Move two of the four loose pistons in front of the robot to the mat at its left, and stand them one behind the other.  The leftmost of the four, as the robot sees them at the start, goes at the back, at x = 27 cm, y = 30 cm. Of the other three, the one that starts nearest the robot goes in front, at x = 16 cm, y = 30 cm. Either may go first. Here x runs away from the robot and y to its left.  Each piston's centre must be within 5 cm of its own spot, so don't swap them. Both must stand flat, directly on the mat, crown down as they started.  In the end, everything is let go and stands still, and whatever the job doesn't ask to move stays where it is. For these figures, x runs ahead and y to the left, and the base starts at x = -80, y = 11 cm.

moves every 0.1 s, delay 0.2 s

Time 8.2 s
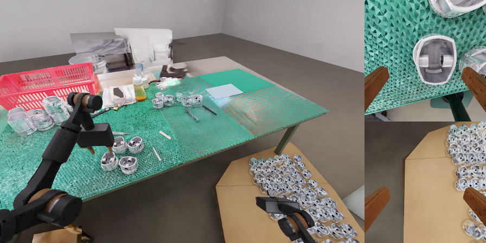C541 R609709339501581559600501496072e613647219 L410647362499600501600501506072e410608291 E500540

hold
L503505498
L507509497
L509511496
L506507497
L504509497
L504512498
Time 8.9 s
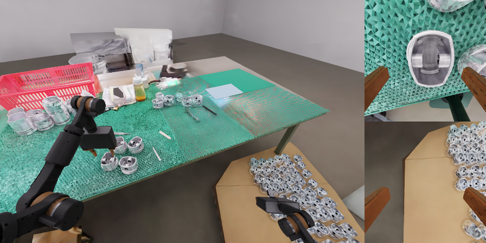C541 R609709339501581559600501496072e613647219 L413650361499600500600501506072e411610290 E500540

L504511498
L502511499
L500513500
L500514499
L500514499
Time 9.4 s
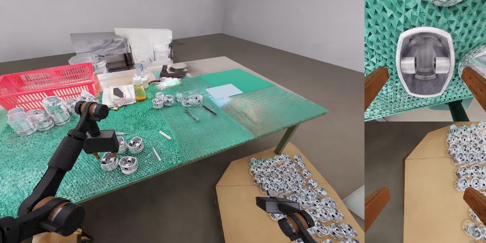C541 R609709339501581559600501496072e613647219 L415655360500600501600500506072e412612288 E500540

L500511500
L500507500
L500504500
L500502500500500500460
L500501500500500500460
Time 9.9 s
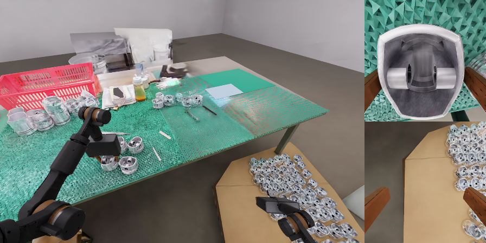C541 R609709339501581559600501496072e613647219 L415660360500600501600500506072e412614286 E500540

L500500500500500500460
L500500500500501500460
L500501500500501500460
L500500500500500500460
L500494499
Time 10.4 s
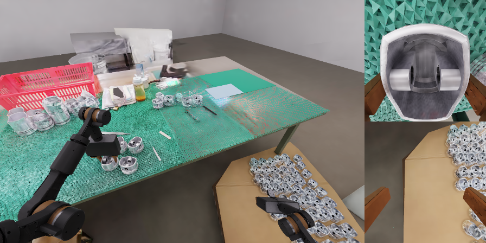C541 R609709339501581559600501496072e613647219 L415661360500600501600500506059e412614286 E500540

L500489500
L500486501
L500485501
L500486501
L500486501e495495505
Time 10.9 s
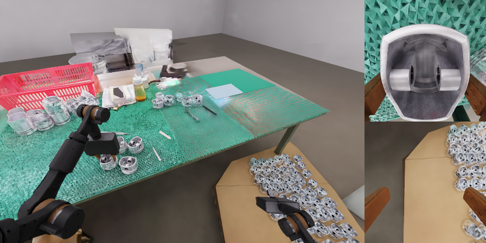C541 R609709339501581559600501496072e613647219 L414657360499600500600501506059e412613287 E500540

L500487500e495495504
L499493501
hold
hold
hold
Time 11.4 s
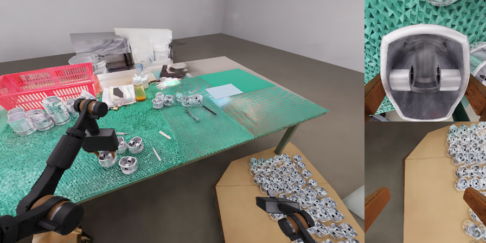C541 R609709339501581559600501496072e613647219 L415652360500600500600500505059e411611289 E500540

L493501500e497500500
L475504499499502500490e489502500
L452507498499505500490e479503499
L434508496499506500490e471504498
L423508492499506500490e465504496
L418505488500506500490e463503495
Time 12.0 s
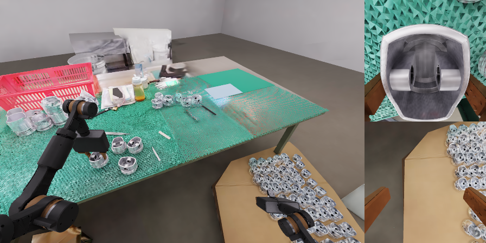C541 R609709339501581559600501496072e613647219 L401654359500600499600500499059e405612288 E500540

L420503485501506500490e465502494
L429501484501506500490e469501494
L445500486500504500490e476499495
L466499491500502500490e485499497
L487499497e494500498
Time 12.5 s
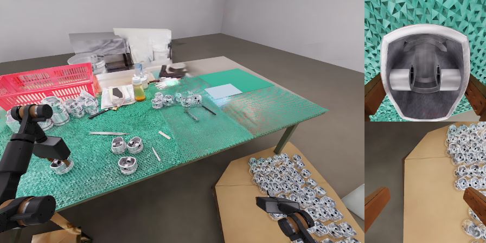C541 R609709339501581559600501496072e613647219 L365656353500600499599500487059e389613286 E500540

L497500499
hold
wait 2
L501506501
L501512502501500501490
L501513501
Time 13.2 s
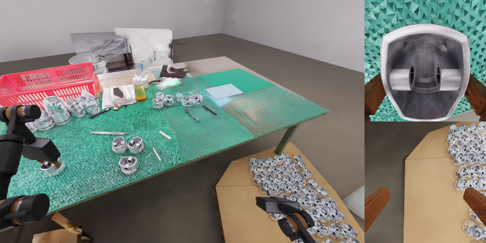C541 R609709339501581559600501496072e613647219 L355655350500600499599500486059e385613285 E500540

L501510500
L500508499
L500505500
L500503500
L500502500500500500514
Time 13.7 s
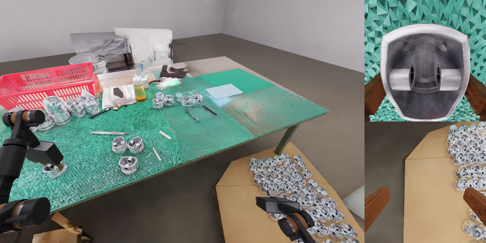C541 R609709339501581559600501496072e613647219 L356661351499600501599501486059e385615283 E500540

L500501500500500500514
L500500500499500500512
hold
Le496501498
Le496502497
